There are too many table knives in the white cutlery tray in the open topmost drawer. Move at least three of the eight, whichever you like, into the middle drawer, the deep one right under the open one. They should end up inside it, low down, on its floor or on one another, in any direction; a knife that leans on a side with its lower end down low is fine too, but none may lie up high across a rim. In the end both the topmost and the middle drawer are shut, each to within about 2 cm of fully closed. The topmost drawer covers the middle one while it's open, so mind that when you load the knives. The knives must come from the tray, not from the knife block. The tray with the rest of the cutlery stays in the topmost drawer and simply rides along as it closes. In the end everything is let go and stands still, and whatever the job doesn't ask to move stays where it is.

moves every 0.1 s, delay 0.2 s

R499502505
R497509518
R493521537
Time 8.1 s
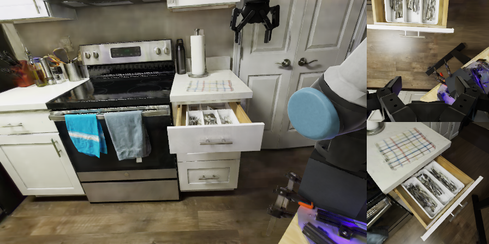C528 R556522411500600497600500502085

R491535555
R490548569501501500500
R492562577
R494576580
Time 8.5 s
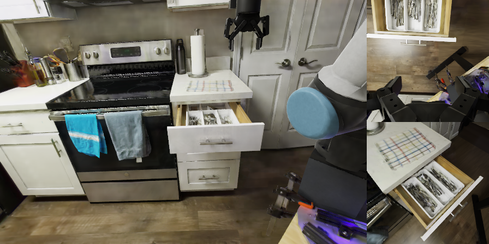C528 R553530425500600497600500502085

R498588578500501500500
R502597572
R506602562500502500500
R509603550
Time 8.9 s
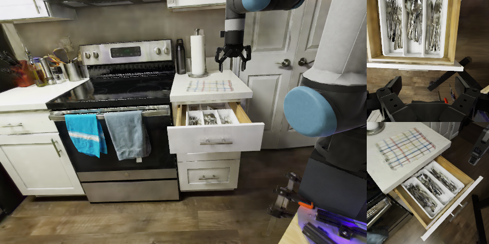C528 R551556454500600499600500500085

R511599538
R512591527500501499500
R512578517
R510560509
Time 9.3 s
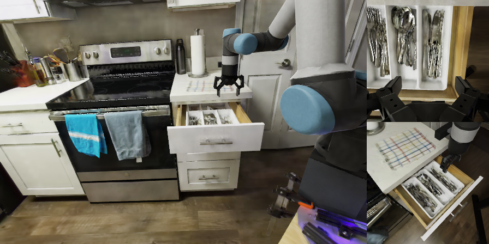C528 R554596473500600500600500499085

R508538503
R504518499
R502506498
R501502497
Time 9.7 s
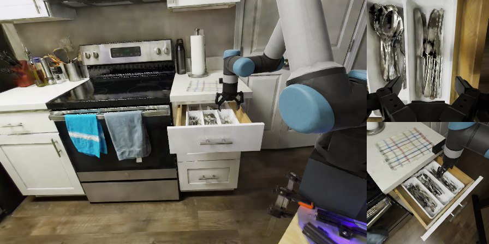C528 R556611477500600500600500498085

R501502497
R501502498
hold
hold
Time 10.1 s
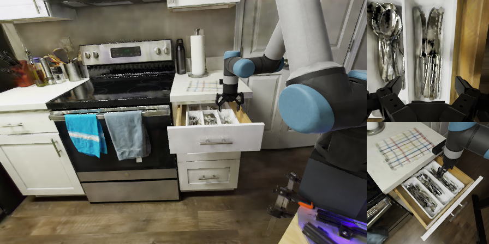C528 R556612476500600500600500498085

hold
hold
R500506500500501500460
R500512501500502500460
R501516501500502500460
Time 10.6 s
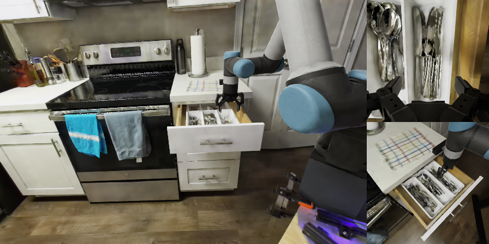C528 R556612476500600500600500498085

R501516502500502500460
R501515502501502500465
R500514503501502500475
R500513503500502500490
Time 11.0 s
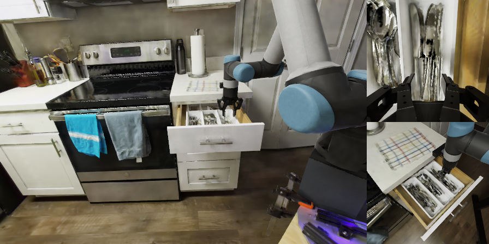C528 R557618476500600499600500496029

R500512503
R500510502
R500509502501501500500
R500508503
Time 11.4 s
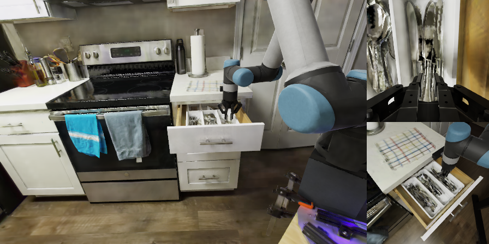C528 R557622476501600499600499494018

R500508503
R499507502500501501500
R499506502
R499505502
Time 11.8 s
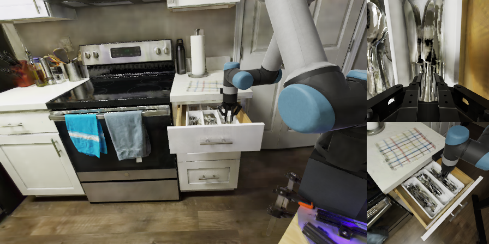C528 R557625477500600500600499493018

R500504503
R500504503501501500500
R500503503
R499503502
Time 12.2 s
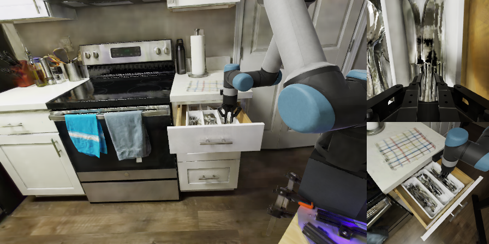C528 R557627477500600499600500492018

R499503501
R499503502
R499502502
R499502502
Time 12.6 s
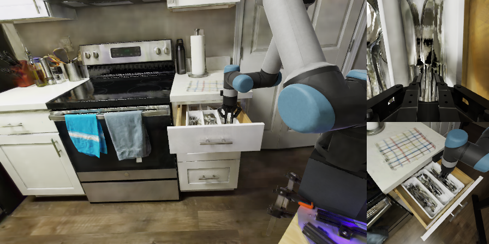C528 R557628477500600500600500492018

R499502502
R499503501
R499502502
R499503502
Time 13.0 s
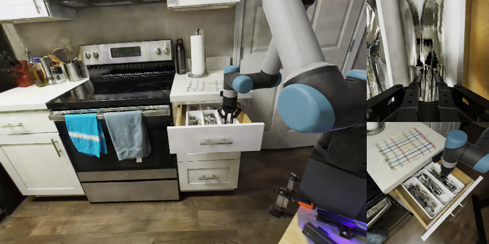C528 R557629477500600500600500492018

R499502502
R499503501
R499502501
R499502501
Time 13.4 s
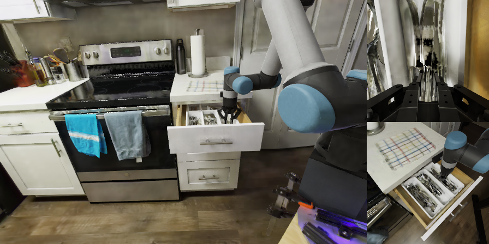C528 R557630477500600500600500492018

hold
hold
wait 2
R500500501500501500482
R500500501500501500482
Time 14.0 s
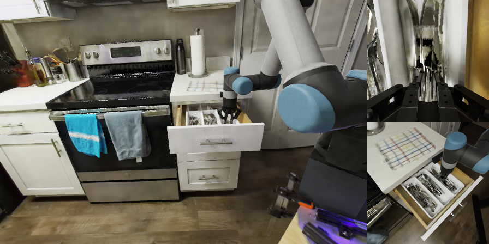C528 R557631477500600500600500492018

R500500501500501500483
R500500500500500500490
R500500500500500500490
R500500500500500500490
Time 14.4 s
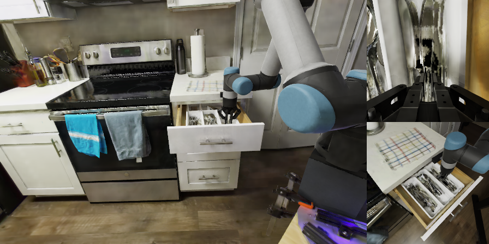C528 R557631478500600500600500491011

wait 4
R500494500
R500488500
R500482500
R500485500
R500490500
R500496500
R500497500
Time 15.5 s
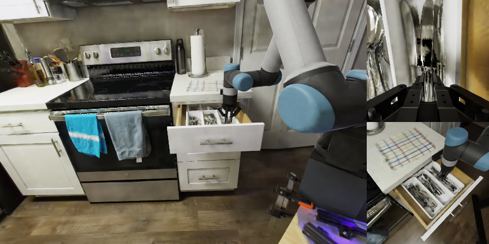C528 R557626478500600500600500491011

R500497500
R500497500
hold
hold
hold
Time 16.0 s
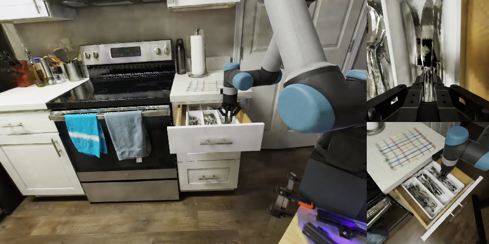C528 R557626478500600500600500491011

hold
R500495498
R500480494497501500490
R500459486495501501490
R500439478492502501490
R501428468492503502490
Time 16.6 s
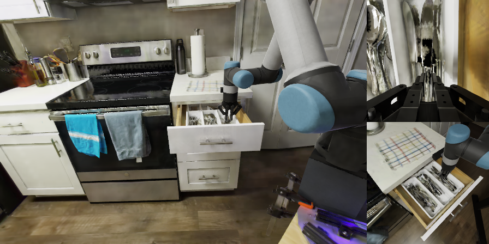C528 R557619475500600497600500490011

R502423461491504501490
R503426455491503501490
R503434455492503501490
R502448460493502501490
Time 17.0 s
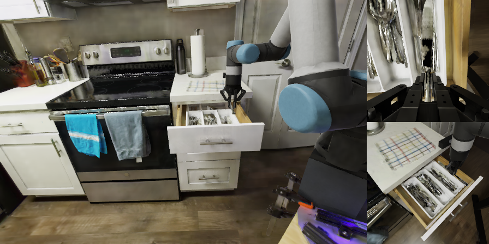C528 R557596464498599487599500487011

R502467473496502501490
R501485488
R500497497
hold
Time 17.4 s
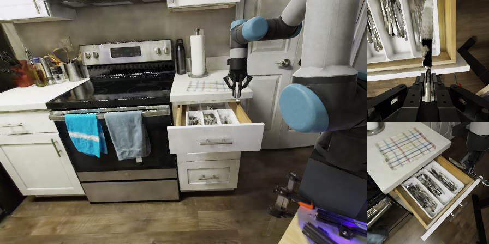C528 R558579451497598480599500484011

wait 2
R501500508
R505499528501499500490
R511499557504498501490
R520500585506496501490
R529503604507495500490
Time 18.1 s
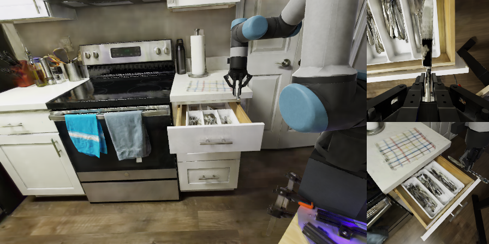C528 R559578456497598481599500485011

R538507615507495499490
R546512616508495499490
R551515612508495499490
R553518601507495499490
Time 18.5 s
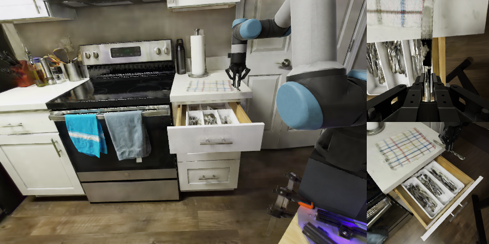C528 R569579493497599489600502490011

R550518585506495498490
R543517563505496498490
R529512539503498498490
R514508518
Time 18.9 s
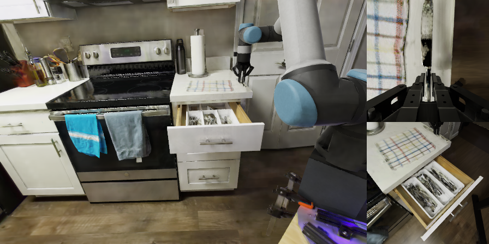C528 R588585530499600499600501497011

R504504505
R501503501
R501502501
R501502500
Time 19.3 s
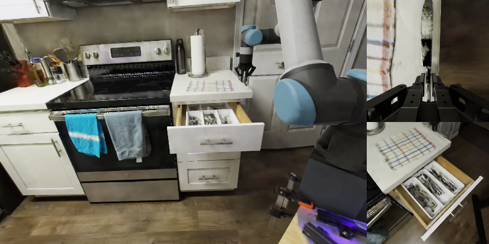C528 R592587535500600500600500498011

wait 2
R501504500
R501507500
R501509500
R500508500
R500505500500499500514
R500503499500499500507
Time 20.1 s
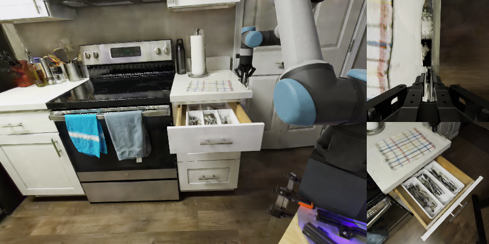C528 R592589535500600500600500498011

R500501499500500500507
hold
hold
hold
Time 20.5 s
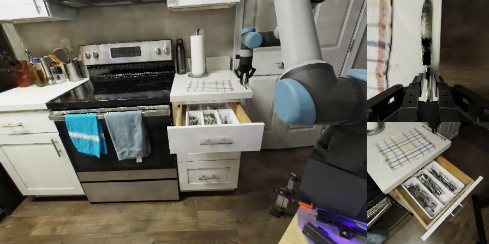C528 R592590535500600500600500498018

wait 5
R500494500
R500488500
R500482500
R500482501
R500487501
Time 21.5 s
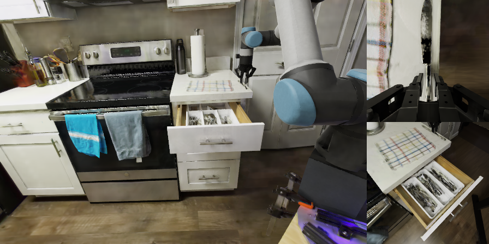C528 R592587534500600499600500498018

R500493502
R500496502
R500496502
R500497501
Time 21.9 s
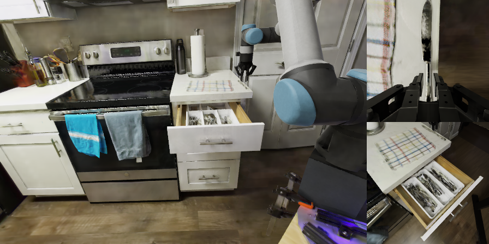C528 R592585535500600500600500498018

R500497501
R500497501
R500498500
hold
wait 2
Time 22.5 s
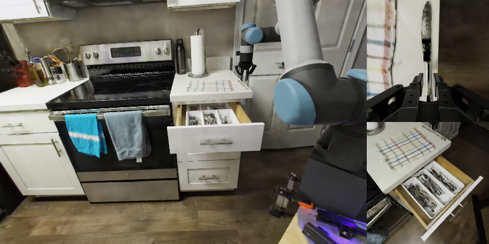C528 R592584535500600500600500498018

hold
R495499494
R482496478
R464493455
R450491431
R443492412
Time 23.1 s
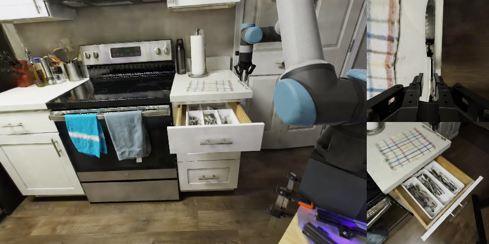C528 R588584530500600500600500498018

R444494399
R450497395
R460500401
R472502418
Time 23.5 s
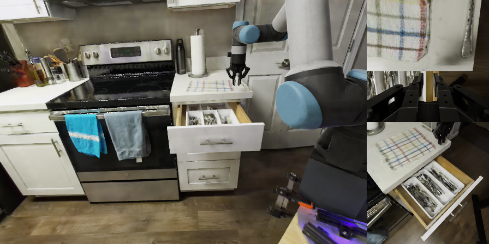C528 R569581499500600500600500498018

R483502446
R493502475
R498501493
hold
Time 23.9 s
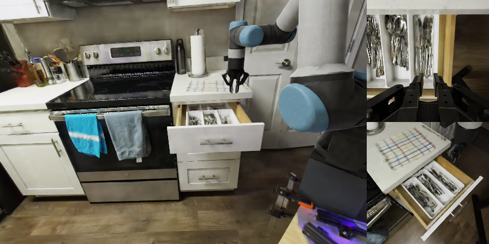C528 R560581471500600500600500498018

hold
R500502499
R500502499
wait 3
R499511503
R496535510500501500500
R493567517500503500500
R491592517500504500500
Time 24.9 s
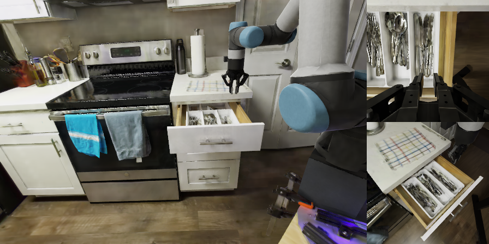C528 R560583472500600500600500498018

R491600512500505500500
R492591504500504500500
R495563500500503500500
R498530500
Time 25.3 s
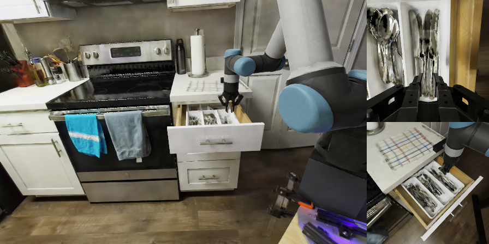C528 R557614477500600500600500493018

R499507501
R499500502
hold
hold
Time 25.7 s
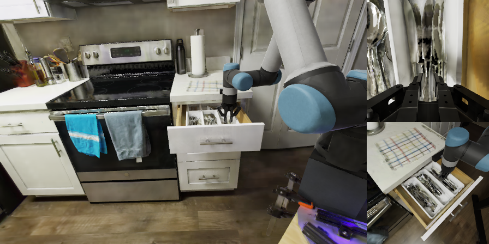C528 R556626477500600500600500491018

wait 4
R500502500499500500482
R500504500499500500482
R499506500500500500484
R499506500
R499505500
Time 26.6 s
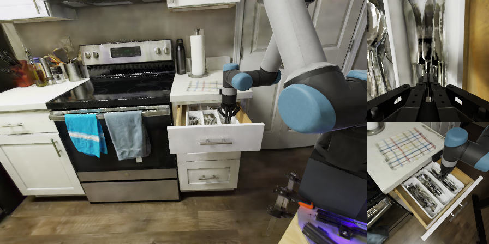C528 R556627477500600500600500491001

R500504499
R500504500
R500504500
R500504500
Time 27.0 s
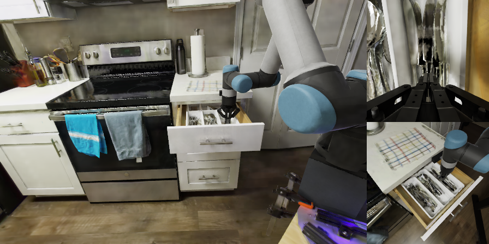C528 R556628477500600500600500491001

hold
hold
R500502500
R500503500
